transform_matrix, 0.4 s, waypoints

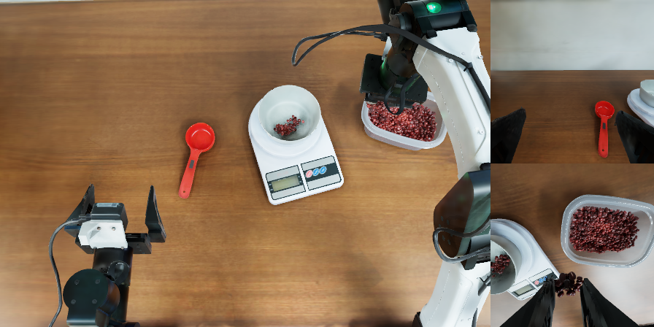R 413 -190 161, 8 0 -100, -22 -98 -2, 22. L 243 244 180, 99 0 -11, 0 -100 1, 95. Camera 31 35 904, 34 1 -94, -1 -100 -2
right matrix: 0.973 -0.217 0.077 0.413 -0.218 -0.976 0.000 -0.190 0.075 -0.017 -0.997 0.161; gripper: 0.022
left matrix: 0.106 -0.002 0.994 0.243 0.007 -1.000 -0.003 0.244 0.994 0.007 -0.106 0.180; gripper: 0.095

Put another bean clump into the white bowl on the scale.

right matrix: 0.988 0.104 0.112 0.403 0.103 -0.995 0.016 -0.048 0.113 -0.004 -0.994 0.156; gripper: 0.021
left matrix: 0.105 -0.003 0.994 0.242 0.007 -1.000 -0.003 0.244 0.994 0.007 -0.105 0.180
